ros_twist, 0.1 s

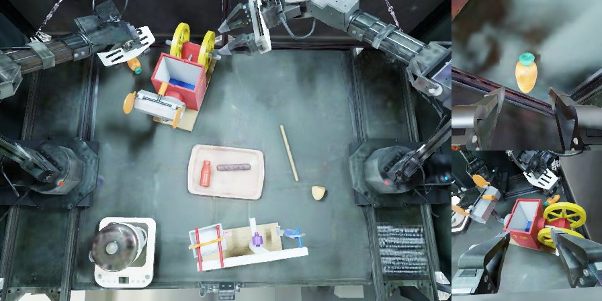R 295 14 236, -13 90 -41, 97 3 -26, 62. L 339 284 76, 32 21 -92, -54 84 1, 54. Camera -122 33 850, 22 -4 -97, -1 -100 4

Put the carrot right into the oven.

right_twist: {linear: {x: 0.000, y: 0.000, z: 0.000}, angular: {x: 0.00, y: 0.00, z: 0.00}}
right_gripper: {position: 0.062}
left_twist: {linear: {x: -0.004, y: 0.003, z: -0.072}, angular: {x: -0.03, y: -0.04, z: -0.06}}
left_gripper: {position: 0.055}
